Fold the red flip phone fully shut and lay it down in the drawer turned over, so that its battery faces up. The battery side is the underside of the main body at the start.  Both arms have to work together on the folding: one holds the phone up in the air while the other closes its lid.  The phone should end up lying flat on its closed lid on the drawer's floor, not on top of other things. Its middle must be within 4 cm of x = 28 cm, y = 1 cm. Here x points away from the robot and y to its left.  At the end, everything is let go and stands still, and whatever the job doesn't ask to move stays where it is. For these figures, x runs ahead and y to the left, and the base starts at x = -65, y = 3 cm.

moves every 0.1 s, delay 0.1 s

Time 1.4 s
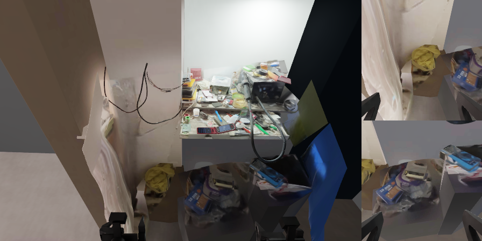C537 R573663325500539592600500500089e566648166 L453660330503536593600500496089e454649171 E500536

B518494500
B518494500
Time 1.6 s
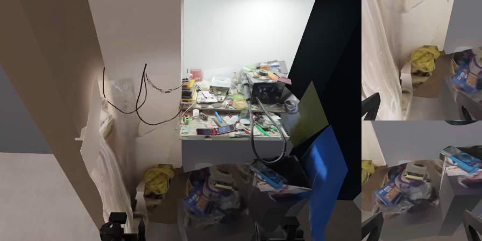C536 R575664322499539592600500501089e570649164 L455661326502536593600500498089e459650167 E500536

B518494500
B518494500
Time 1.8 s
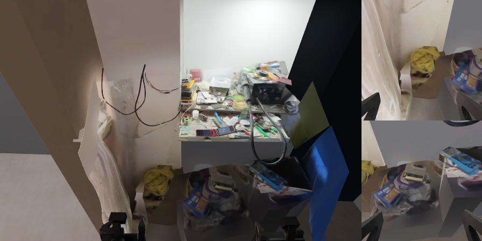C535 R575661324499539592600500501089e571646166 L455658328502536593600500498089e460647169 E500536

B518493500
B519493500
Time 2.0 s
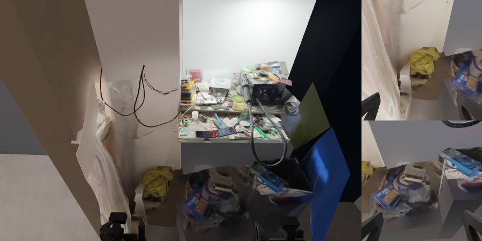C535 R576663325498539592600500502089e573649166 L456660327501536593600500499089e461649168 E500536

B519493500
B519494500
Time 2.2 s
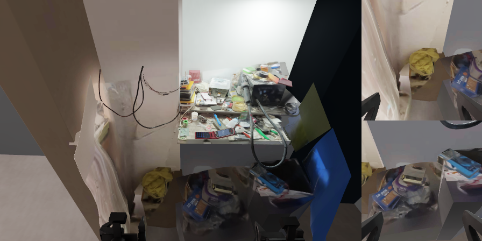C536 R575663325498539592600500502089e572648167 L455660329501536593600500499089e460649169 E500536

B518494500
B518494500
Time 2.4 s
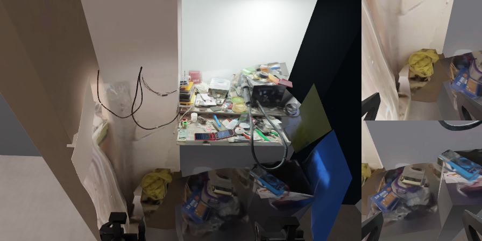C537 R574664318498539592600500502089e570650160 L454662322502536593600500498089e458651162 E500536

B518494500
B518494500
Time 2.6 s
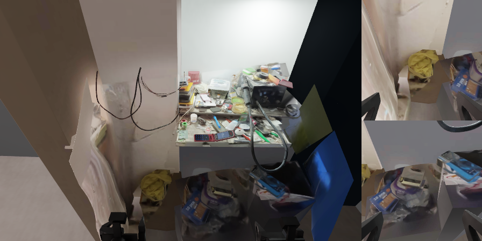C536 R578663325498539592600500502089e574649166 L458660328501536593600500499089e462649169 E500536

B518494500
B518493500
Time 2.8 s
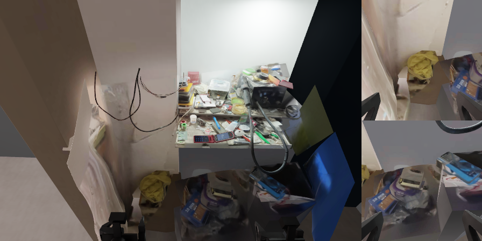C535 R572663324498539592600500502089e569649166 L452660327501536593600500499089e457650168 E500536

B518493500
B518493500
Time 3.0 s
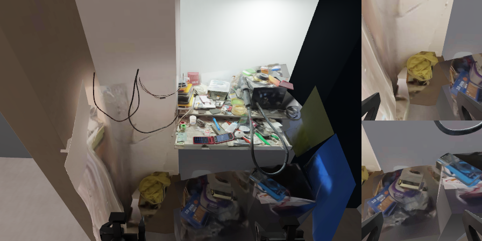C535 R578662324498539592600500502089e575648166 L458660328501536593600500499089e463649168 E500536

B519494500
B519494500
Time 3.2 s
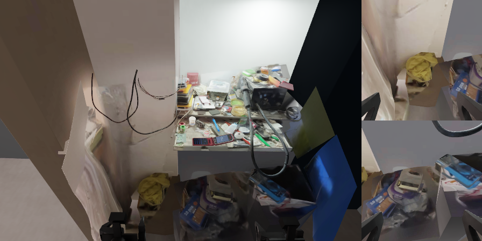C535 R575660322498539592600500503089e573646164 L455658324501536593600500499089e461647165 E500536

B519494500
B518494500
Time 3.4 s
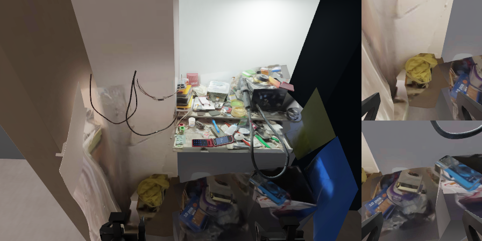C536 R577661325498539592600500502089e573646167 L456658328501536593600500499089e461647169 E500536

B518494500
B513495500
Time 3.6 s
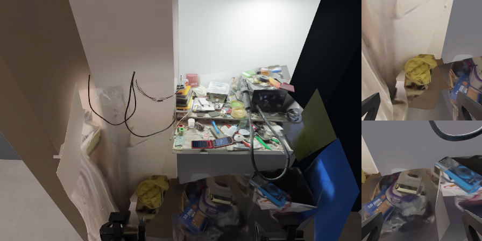C536 R577661325498539592600500502089e573646166 L456658328501536593600500499089e461647169 E500536

B509496500
B505498500
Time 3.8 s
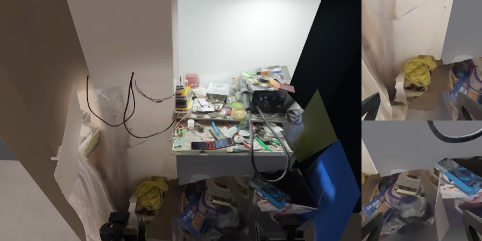C536 R575662324499539592600500501089e571647165 L455659328502536593600500498089e459648168 E500536

hold
hold
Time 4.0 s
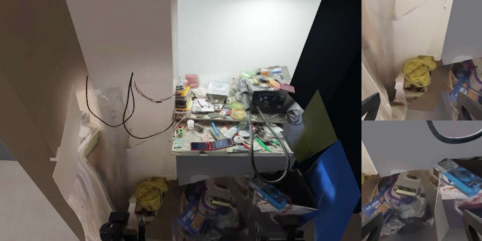C535 R575660325498539592600500502089e573646167 L455658328501536593600500499089e461647169 E500536

hold
hold
R498490505499495499480
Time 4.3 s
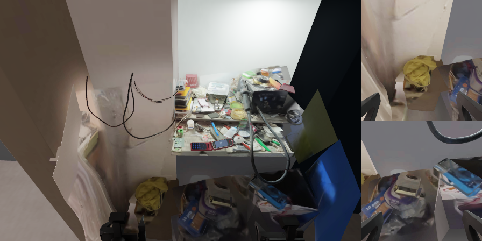C535 R575660325498539592600500502089e573646167 L455658328501536593600500499089e461647169 E500536

R497479509499491499480
R497464516500485498490
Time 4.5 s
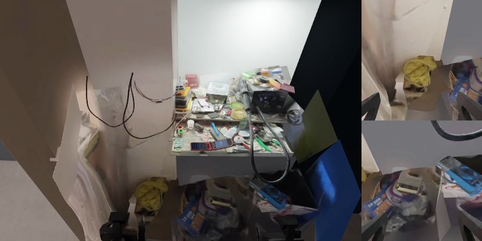C535 R574660325494542591600501506074e575646168 L455658328501536593600500499089e461647169 E500536

R497454522500482497500
R496455525500481496500
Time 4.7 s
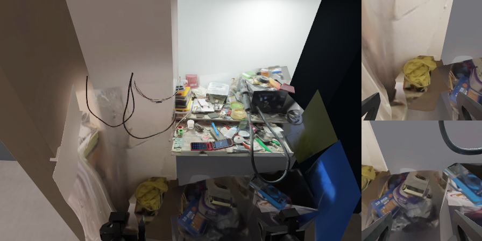C535 R573654328484543589598500518068e583647172 L455658328501536593600500499089e461647169 E500536

R497456528500481496500
R496461529500481497500
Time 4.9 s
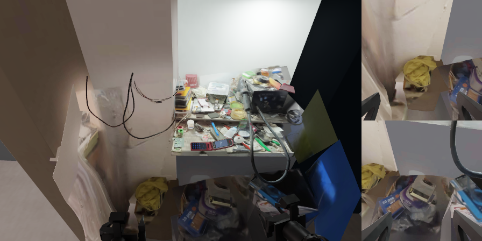C535 R571645332473544586595499531068e594648181 L455658328501536593600500499089e461647169 E500536

R496463530500481497500
R498468533499481496500
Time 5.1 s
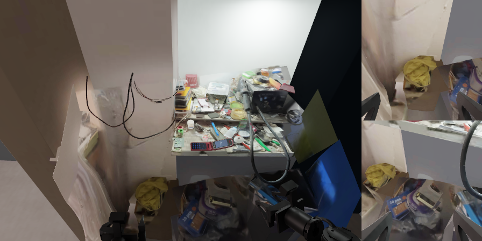C535 R570640336464544582591499541068e602648188 L455658328501536593600500499089e461647169 E500536

R498471534499481496500e560479564
R497473536499481496500e558473566
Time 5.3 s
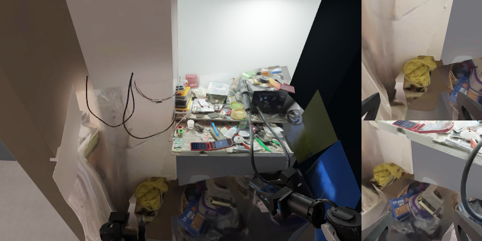C535 R569632343453546576584497554068e614646202 L455658328501536593600500499089e461647169 E500536

R495474537499479496500e554467570
R497474542499479496500e548463574
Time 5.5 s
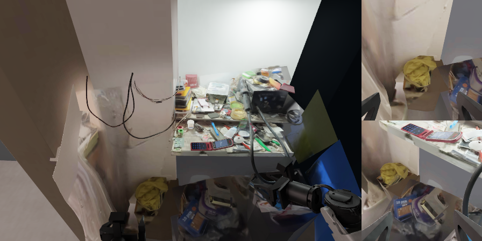C535 R567629348445548569577497563068e622642212 L455658328501536593600500499089e461647169 E500536

R497474546499478496500e542460577
R499479537499483497500e532466561
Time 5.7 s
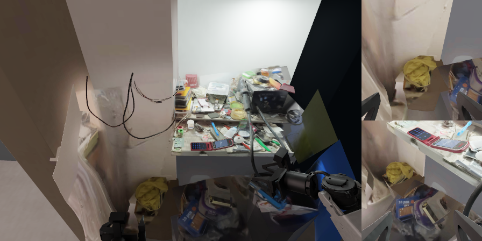C535 R566627351441549564572496569068e627639219 L455658328501536593600500499089e461647169 E500536

R498481541499481497500e527463566
R499481546499479497500e521461571
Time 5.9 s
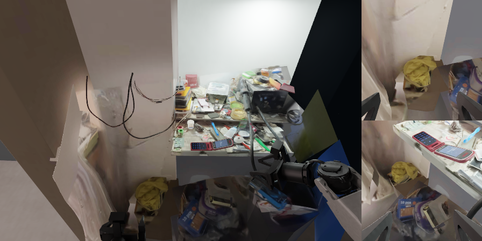C535 R565625357434550556563496578068e633633230 L455658328501536593600500499089e461647169 E500536

R500483540499483497500e515467560
R499485544499481497500e508465566
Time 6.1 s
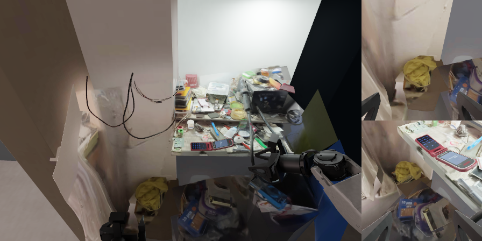C535 R564623362430551550556496583068e635629238 L455658328501536593600500499089e461647169 E500536

R498485549499479497500e501464572
R499487546499482497500e497468564
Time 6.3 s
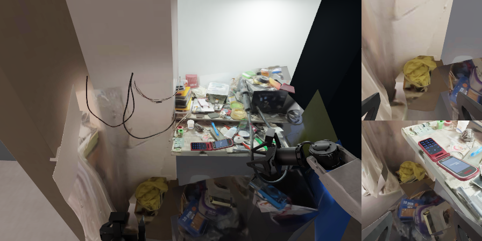C535 R562622366426552543549497587068e636626245 L455658328501536593600500499089e461647169 E500536

R499489547499482497500e491469565
R500490540500485497500e490474555
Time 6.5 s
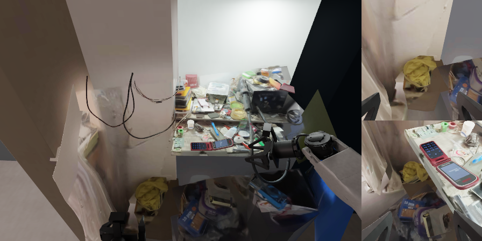C535 R562622371423553536541498591068e636622252 L455658328501536593600500499089e461647169 E500536

R499491542500485497500e485474556
R498492535500488498500e485479546
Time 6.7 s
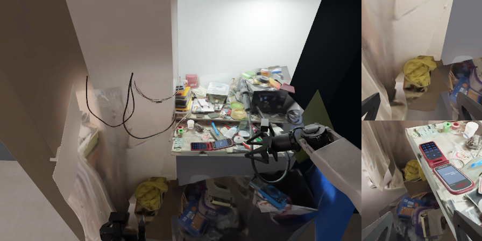C535 R562621376422555530534497594068e635619260 L455658328501536593600500499089e461647169 E500536

R496493531500489499500e483482541
R495495533500489499500e478482543
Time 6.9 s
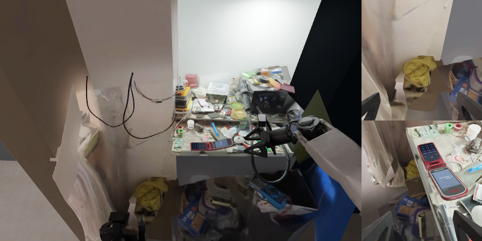C535 R562621382420556523526498596068e632615267 L455658328501536593600500499089e461647169 E500536

R495496533500490499500
R493496530500491499500
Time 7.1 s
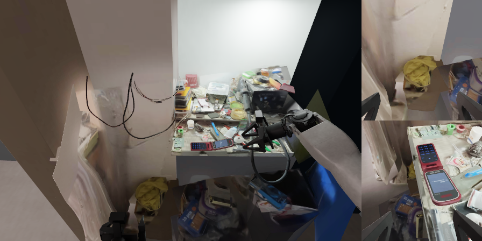C535 R562621386420557518520498598068e630613273 L455658328501536593600500499089e461647169 E500536

R493496523500492499500
R496496515500496500500
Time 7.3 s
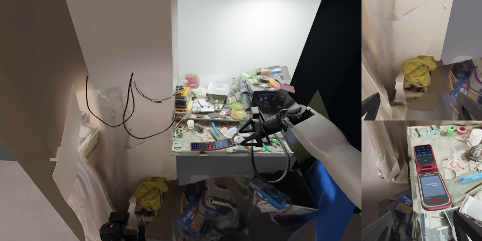C535 R560621392419558511512499599068e624609281 L455658328501536593600500499089e461647169 E500536

R497498512500497500500
R497501510500496500500
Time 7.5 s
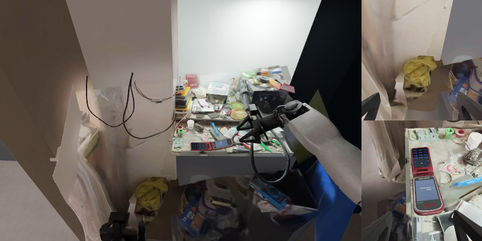C535 R559621395419557509510499599068e622607285 L455658328501536593600500499089e461647169 E500536

R499504511500497499500
R496500509500497500500
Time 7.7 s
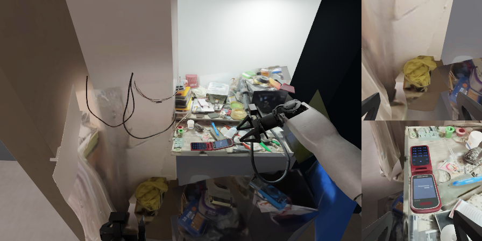C535 R560622397419558507508499600068e620606287 L455658328501536593600500499089e461647169 E500536

R496498508500497500500e494488512
R496499509500497500500e495487512
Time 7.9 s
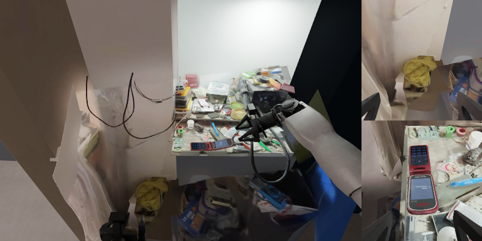C535 R560622398419558505506499600068e618605289 L455658328501536593600500499089e461647169 E500536

R498499509500497500500
R500498508
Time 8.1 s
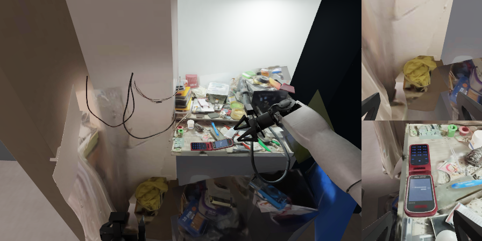C535 R558623399419559503503499600068e618603291 L455658328501536593600500499089e461647169 E500536

R498497504
R498497501
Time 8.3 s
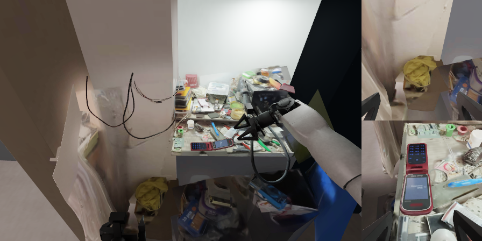C535 R559623401419559502502499600068e616601293 L455658328501536593600500499089e461647169 E500536

hold
hold
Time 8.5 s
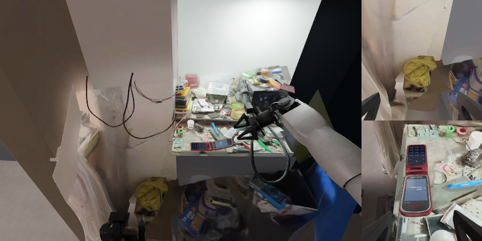C535 R559623401419559502502499600068e616601293 L455658328501536593600500499089e461647169 E500536

R491509497501499493500
R484516495501499488500
R485512496501499491500
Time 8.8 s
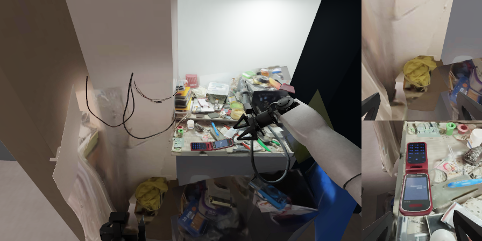C535 R557625401422563502502499600068e616601293 L455658328501536593600500499089e461647169 E500536

R489510497501499494500
R493512499501500495500
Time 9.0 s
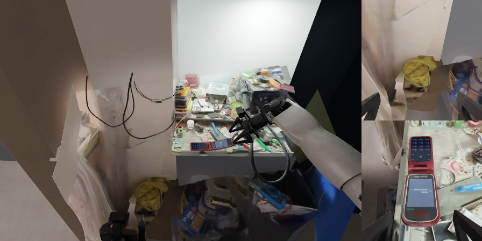C535 R553628399426567501500498600068e615602293 L455658328501536593600500499089e461647169 E500536

R494512499501500495500
R495511499501499496500e502497501
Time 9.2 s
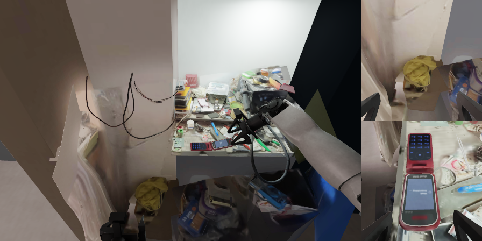C535 R553630399428569502500498600068e615602293 L455658328501536593600500499089e461647169 E500536

R496509499501500496500e503496501
R499505500
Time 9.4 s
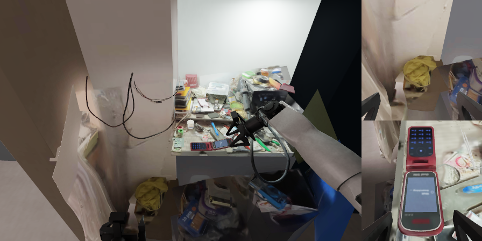C535 R551633399431572501499498600068e615602293 L455658328501536593600500499089e461647169 E500536

R501504501
R503505502
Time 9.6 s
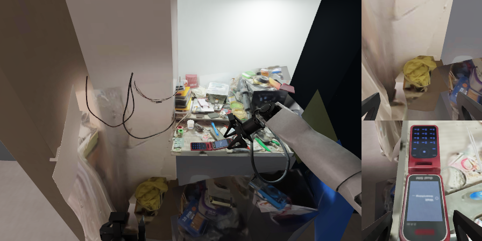C535 R549634398431573501498497600068e615602293 L455658328501536593600500499089e461647169 E500536

R502508501500500499500
R501507500
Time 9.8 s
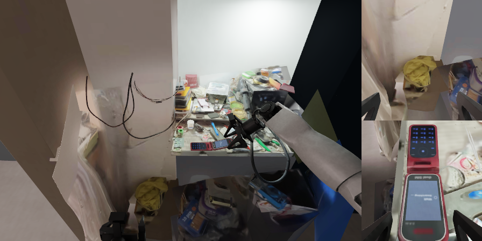C535 R550635398431573501499497600068e615602293 L455658328501536593600500499089e461647169 E500536

R501503500
hold
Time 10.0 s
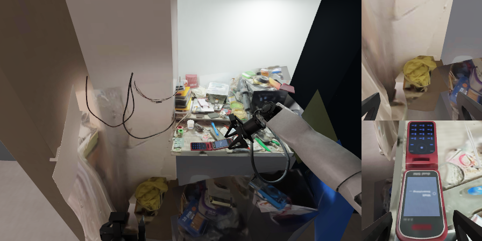C535 R550635399432573502499497600068e615602293 L455658328501536593600500499089e461647169 E500536

R502501501
hold
R501501500500500500493 L503486503502503498493
R501501500500500500493 L505472507504506496493
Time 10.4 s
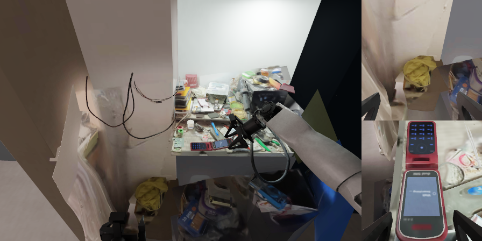C535 R550635399432573502499497600067e615602293 L455658328501536593600499499088e461647169 E500536

R501500500500500500486 L505462511506507495486
R501500500500500500486 L504458514507507495487
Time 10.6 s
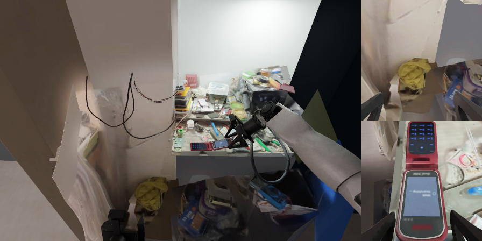C535 R550635399432573502499497600059e615602293 L457652329507534594600496494080e459647170 E500536

R500500500500500500486 L507461513506508494491
R500500500500500500486 L505473509504505496500
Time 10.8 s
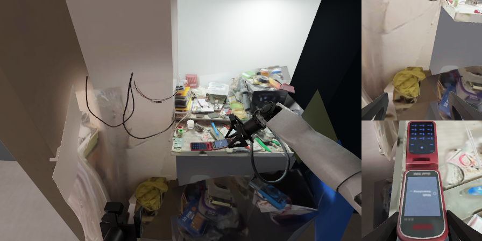C535 R550635399432573502499497600052e615602293 L458645332513529595599492489069e457649173 E500536

R500500500500500500493 L504473509504505497500
R500501500500500500493 L507469510505507495500
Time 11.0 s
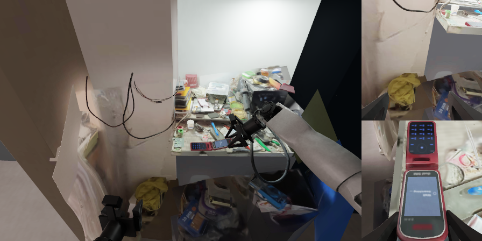C535 R550635399432573502499497600052e615602293 L459639334517526595598490485069e456650176 E500536

R500500500500500500493 L507462513506508494500
L503470511505505496500
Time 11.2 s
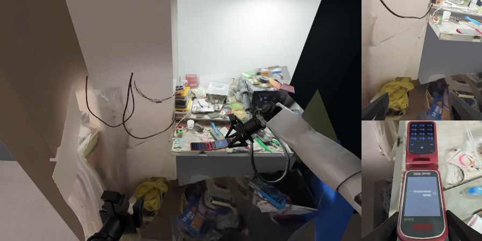C535 R550635399432573502499497600052e615602293 L461634335524523594597486479069e454651179 E500536

L506471511505505496500
L509469511506507495500
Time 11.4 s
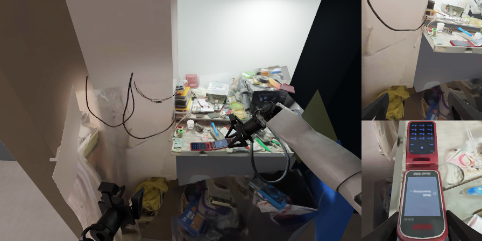C535 R550635399432573502499497600052e615602293 L462628338527518594596484475069e453652183 E500536

L509464513507509494500e489506527
Re504496501 L504471512505506496500
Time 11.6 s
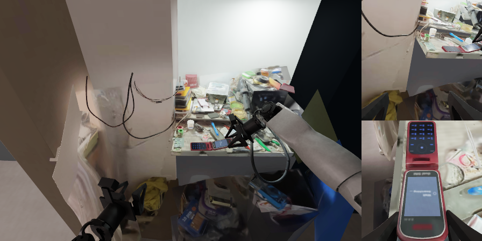C535 R550635399432573502499497600052e615602293 L464622339534514593593480469069e452653187 E500536

R499486500500501504490e506494500 L507465515506508495500
R499472500500501507490 L514455519509512491500
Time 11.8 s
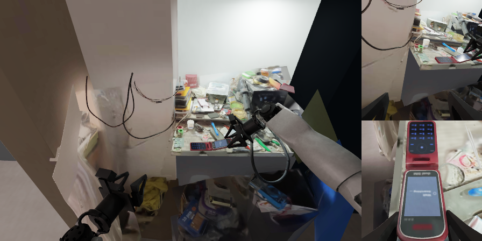C535 R550635398431573501499497600052e615601293 L465615342538509592591479464069e450654193 E500536

R497455501501501514490 L517446525511513489500
R494443502501501519490 L516446528511513490500
